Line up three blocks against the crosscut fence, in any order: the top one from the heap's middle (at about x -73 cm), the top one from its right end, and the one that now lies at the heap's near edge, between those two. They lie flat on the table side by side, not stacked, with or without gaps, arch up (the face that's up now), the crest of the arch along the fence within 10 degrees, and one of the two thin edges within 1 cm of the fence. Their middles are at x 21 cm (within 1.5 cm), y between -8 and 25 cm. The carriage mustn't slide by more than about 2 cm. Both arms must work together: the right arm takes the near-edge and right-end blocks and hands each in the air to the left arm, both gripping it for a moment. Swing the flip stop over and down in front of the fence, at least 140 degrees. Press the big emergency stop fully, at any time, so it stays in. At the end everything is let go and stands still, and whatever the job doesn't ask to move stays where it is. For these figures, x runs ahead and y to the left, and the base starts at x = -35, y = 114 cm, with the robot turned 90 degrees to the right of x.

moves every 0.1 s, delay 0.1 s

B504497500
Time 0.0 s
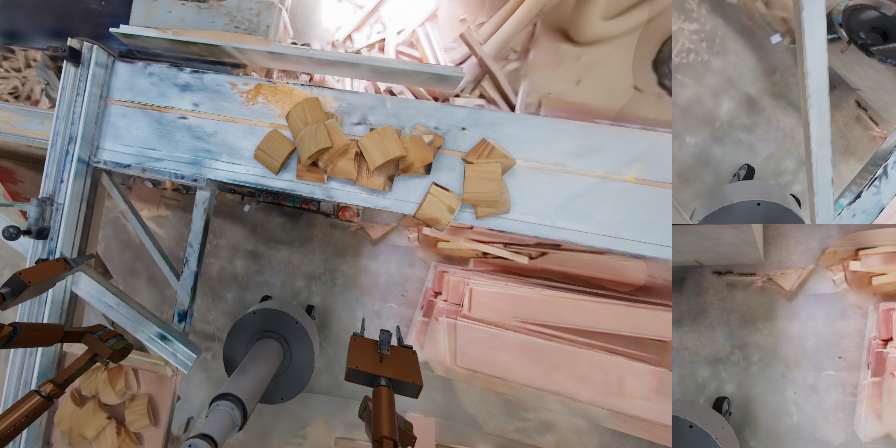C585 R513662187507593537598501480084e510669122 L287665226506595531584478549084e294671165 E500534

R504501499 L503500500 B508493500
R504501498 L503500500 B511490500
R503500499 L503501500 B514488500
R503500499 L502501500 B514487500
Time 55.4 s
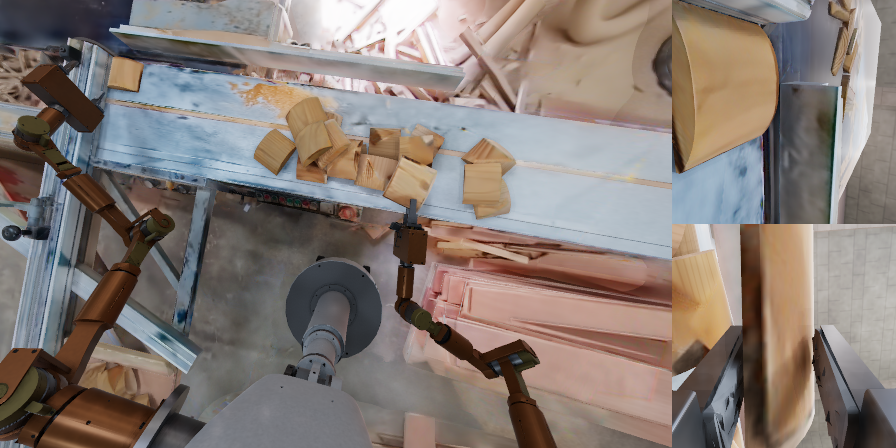C585 R528660276505497600508400496021e594682156 L286667372496548588509413548084e339661246 E512546

R377427548507483509490e412483567
R417448524504488506490e443484540
R466477507502496502490e476492516
R495496501
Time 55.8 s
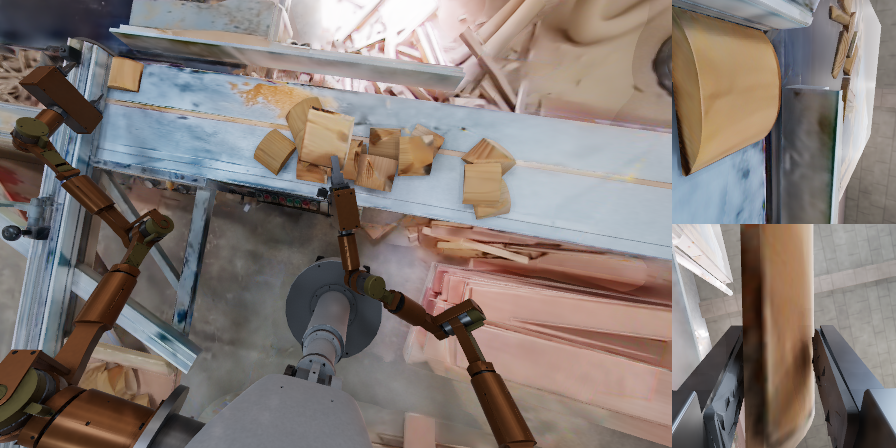C585 R483634293484488598520402491020e562678181 L284667371495548588509413548084e338661245 E512546

hold
hold
hold
L516501503500503499500e505501501
L559500508500511495500e518504502
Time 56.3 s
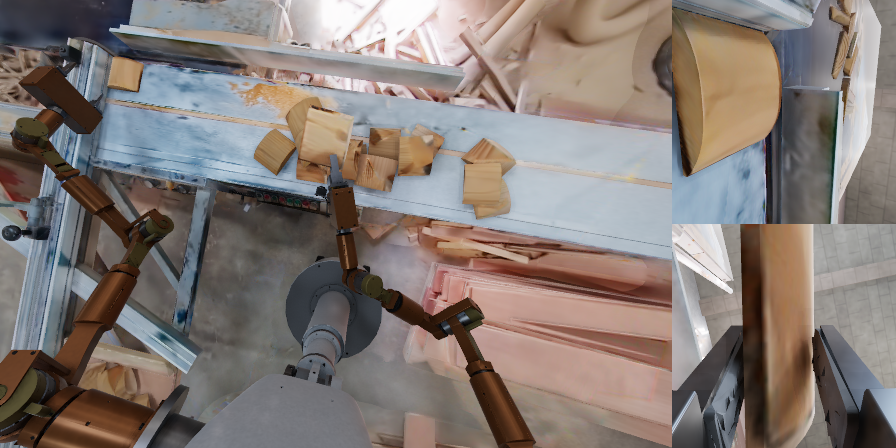C585 R483635294485488598519402491020e561678182 L285667371496548588509413548084e340661245 E512546

L615496510500522491500e533507504
L664487503500532488500e547508505
L605490499500521492500e530505503
L621481486502525492500e536504502
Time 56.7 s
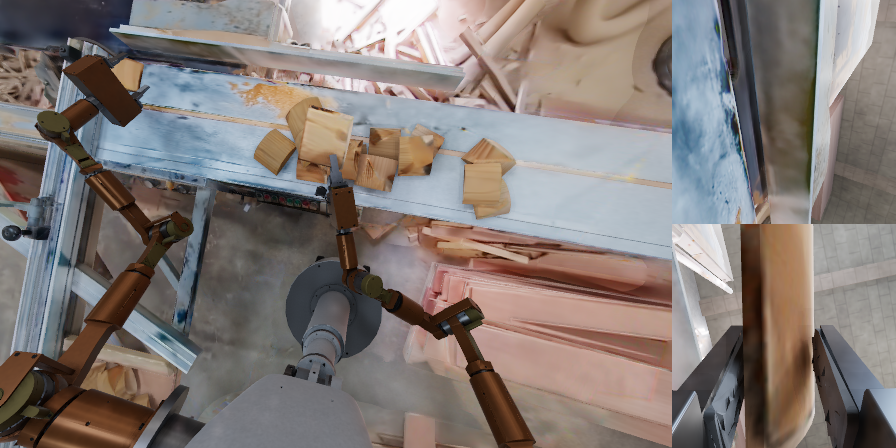C585 R484635293485488598520402491020e561678182 L334664374531546583512411545084e353664247 E512546

L686461459504542489500e557505500
L625473468503529492500e539502500
L617466451505529493500e540501498
L659444410509544492500e556499495
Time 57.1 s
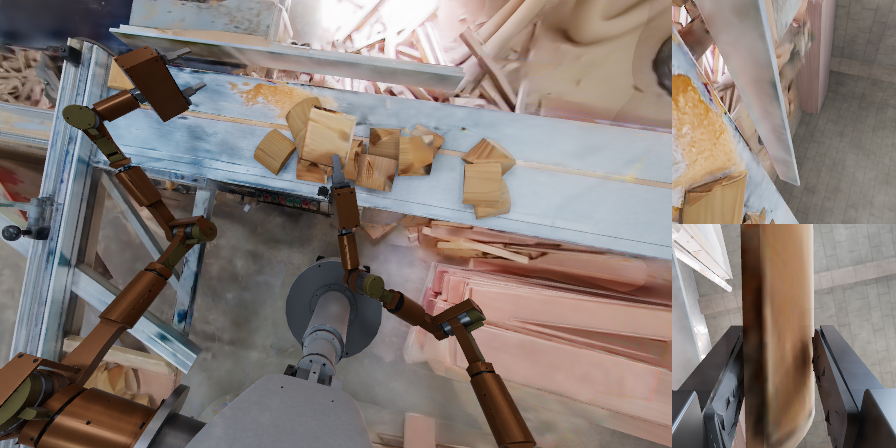C585 R484635294486488598519402491020e561678181 L392652361570536561519407533084e370665248 E512546

L601463437506529495500e537498497
L577466435507527496500e532497497
L591455405511536496500e541495494
L577460408511532496500e539495492
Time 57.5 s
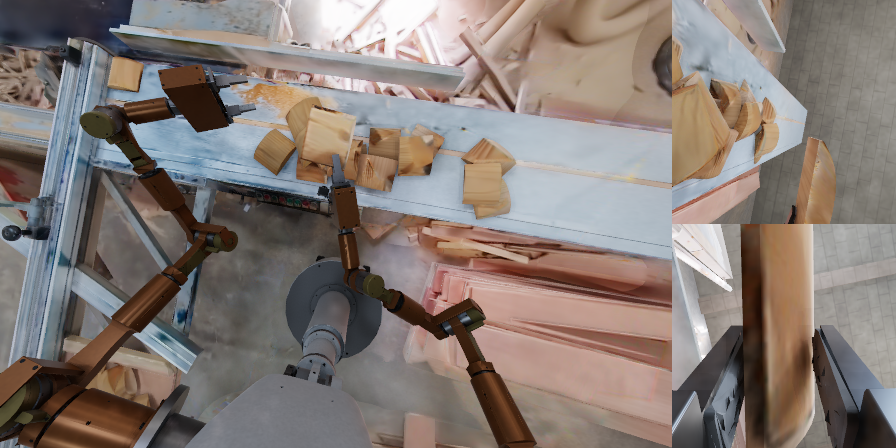C585 R484635294486488598519402491020e561678182 L439634328595525521523403511084e386664246 E512546

L540477445507519497500e524497494
L513492480503507499500e509499498
L502499497
hold
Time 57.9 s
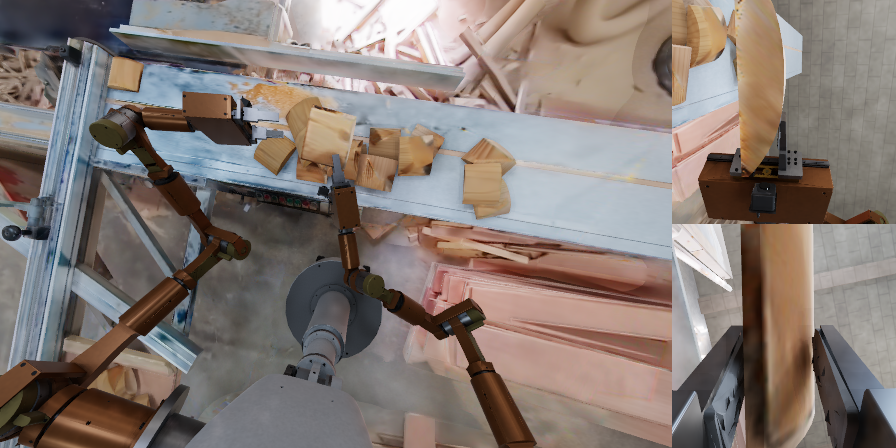C585 R485635294486488598519402491020e561678182 L456625308598521499521402496084e396663244 E512546

hold
hold
L506503500500500500493
L511505500500500500493
L512506499500500500493
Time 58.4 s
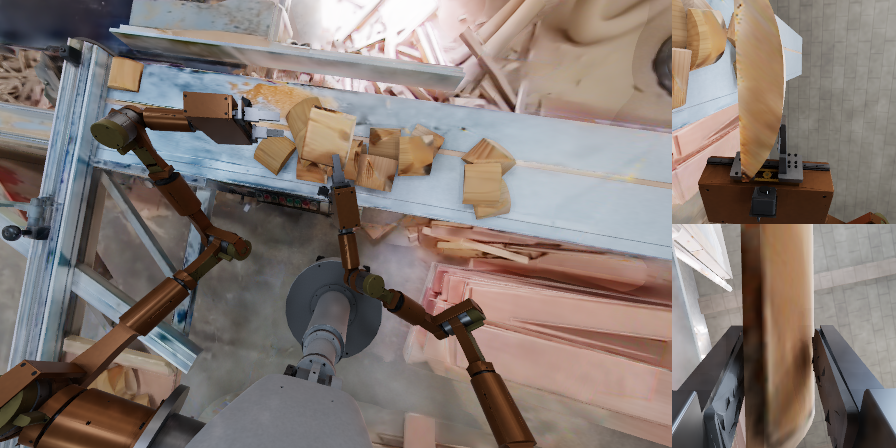C585 R485635294486488598519402491020e562677182 L457625308598520500520402496079e396663244 E512546

Re509496512 L512506499500500500494e488507495
Re511495514 L507504500e481507498
L506506500500499500487
L510506500500499500493
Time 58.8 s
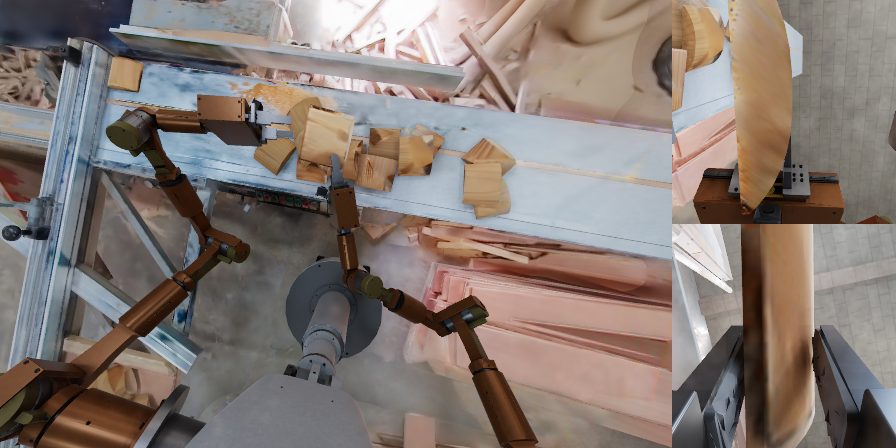C585 R484635293486488598520402491020e563677185 L462627308598520500520402495070e394665242 E512546

L512507499500500500495
Re510495513 L512506499500500500495e488505498
Re510495514 L507504499e481504501
L507504500
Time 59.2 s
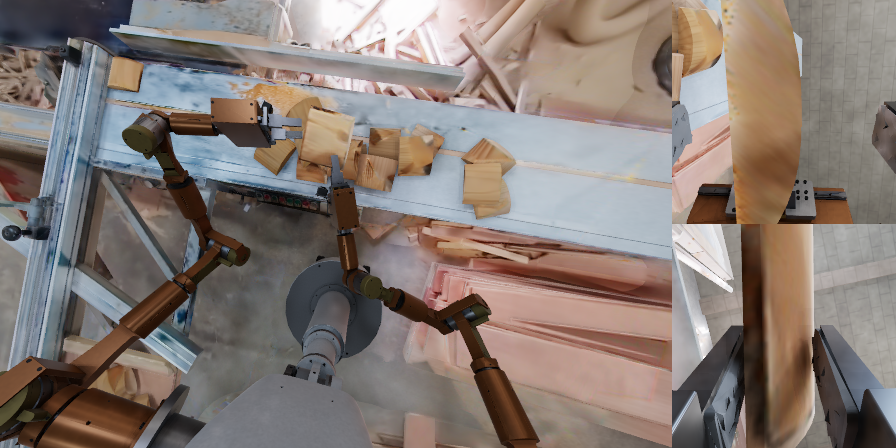C585 R484635293486488598519402491020e564676186 L467629307598520500520402495062e393666241 E512546

L512503500
L514503499
Re508496511 L513503499e490501501
Re508495511 L511502500e485501503
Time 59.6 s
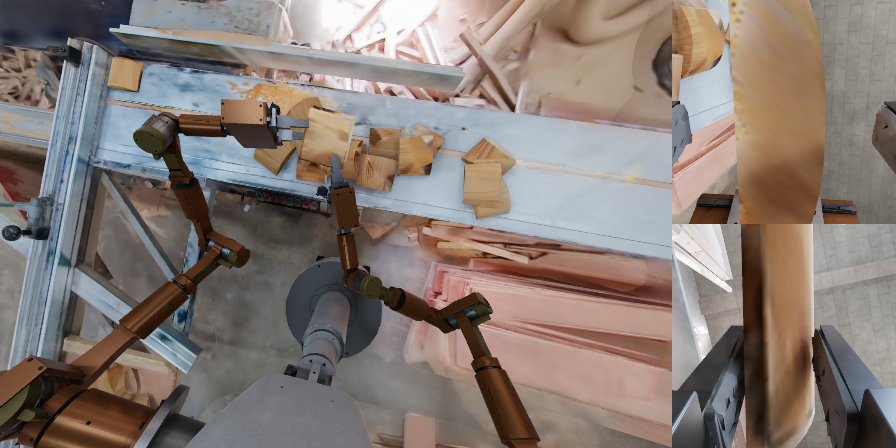C585 R484635293486488598520402491020e565675188 L471630308598520500520402495062e392666240 E512546

L508504500
L508503500
L505501500
Le493500502
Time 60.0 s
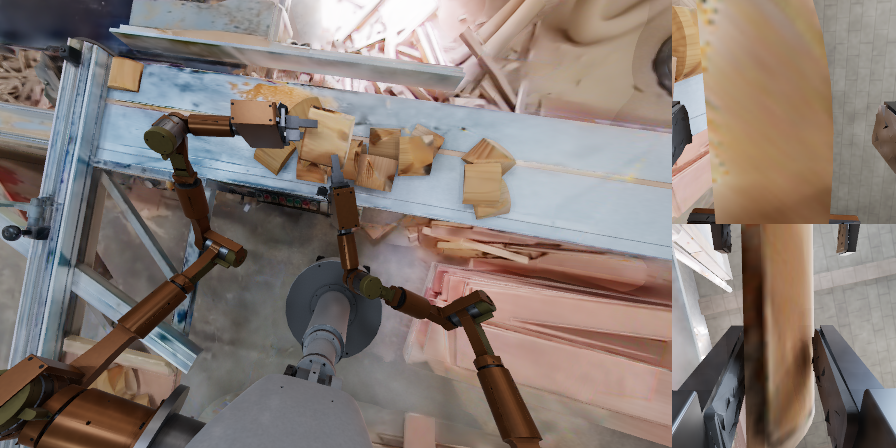C585 R484635293486488598519402491020e566675190 L475631308598520501520402496062e390667241 E512546

L500500500500500500493e492501502
L499501500500500500493
L500501500500500500487
L500500500500500500487
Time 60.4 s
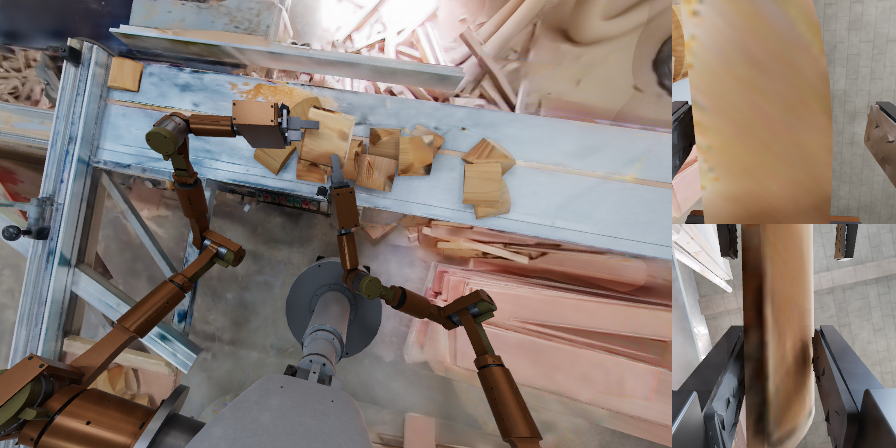C585 R484635293486488598519402491020e567674190 L475631307598520500520402495053e388666241 E512546

L500500500500500500487
L499500500500500500487
L500500500500500500487
L500500500500500500487
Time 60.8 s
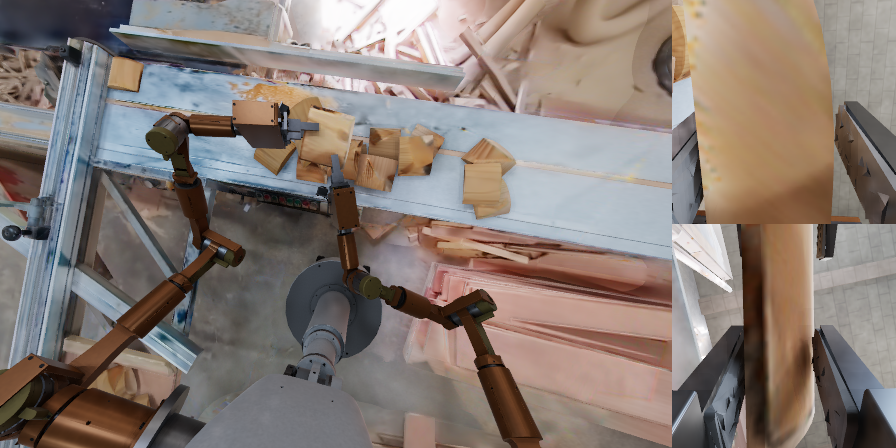C585 R484635293486488598520402491020e567674190 L475631307598520500520402495033e388666241 E512546

L500500500500500500487
L500500500500500500487
L500500500499500500487
L500500500500500500493
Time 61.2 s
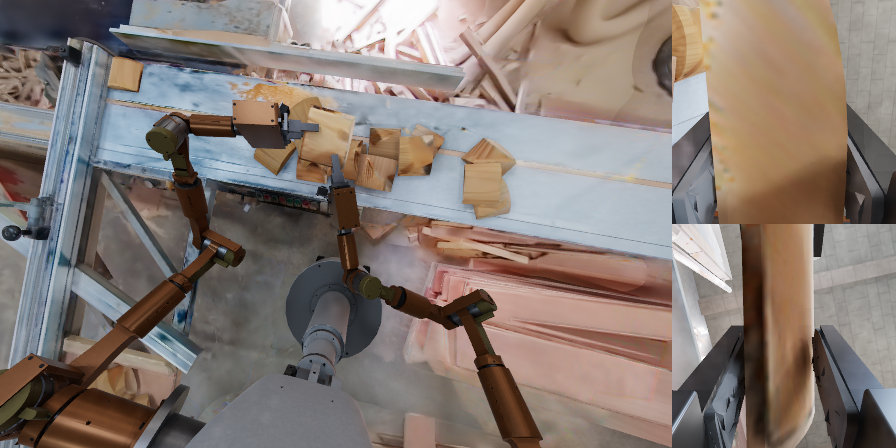C585 R484635293486488598520403491020e567674190 L475631308598521500521402495027e388666241 E512546

L500500500500500500493
L500500500500500500493
hold
hold
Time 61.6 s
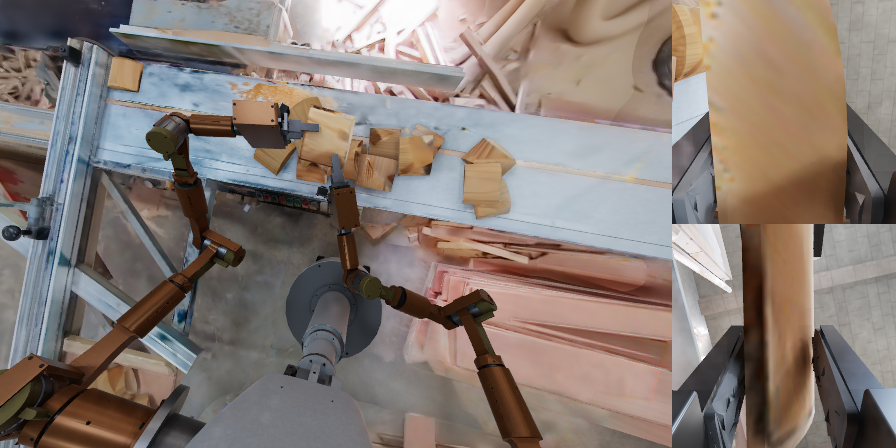C585 R484635293486488598520403491020e567674190 L475631308598521500521402495027e388667241 E512546

hold
R499500500500500500531
R499500500500500500531
R500500500500499501514
hold
